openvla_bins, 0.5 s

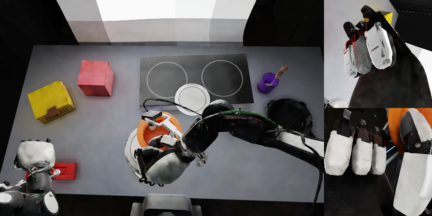R -30 110 664, -9 5 99, 50 -86 9, 2, tips 44 86 62, 45 57 68, 26 75 5, 39 74 -10, 51 73 -28. L -390 190 771, -22 42 88, -25 -90 37, 75, tips 14 -123 79, 16 -22 82, 18 -73 13, 35 -73 3, 51 -72 -7. Camera 870, -4 -36 -93

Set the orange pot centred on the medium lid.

118 147 142 129 122 115 0 128 128 128 128 128 128 128 128 128 128 128 128 128 128 128 128 128 128 128 128 128 217 128 128 128 128 128 128 128 128 128 128 128 128 128 128 128
